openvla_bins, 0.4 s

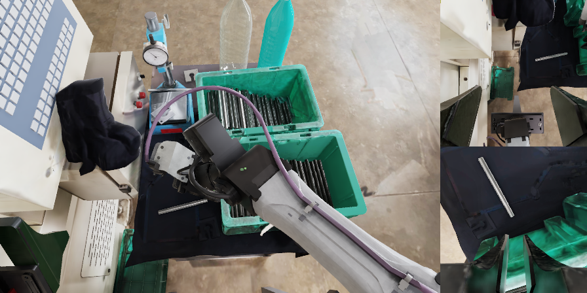R -42 88 576, -53 19 83, 23 -90 36, 18. L -246 115 318, -4 -47 88, 100 -4 2, 87. Camera 706, 0 -44 -90

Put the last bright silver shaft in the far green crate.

105 153 156 131 109 79 51 128 128 128 128 128 128 255
